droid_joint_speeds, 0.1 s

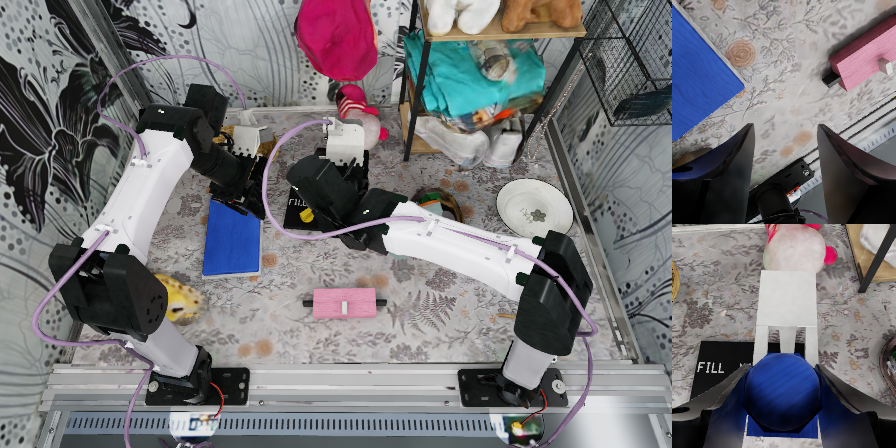R joints 57 102 87 -19 56 31, 357 15 236, 95 -5 -31, -6 -100 -2, 42. L joints -10 97 96 -77 25 12, 296 190 201, 13 -42 -90, -44 -84 33, 42. Camera -117 6 852, 50 3 -86, 1 -100 -3

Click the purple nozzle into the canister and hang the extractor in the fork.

[0.01, -0.01, -0.01, 0.00, 0.00, 0.01, 1.00, 0.00, 0.00, 0.00, 0.00, 0.00, 0.00, 0.54]
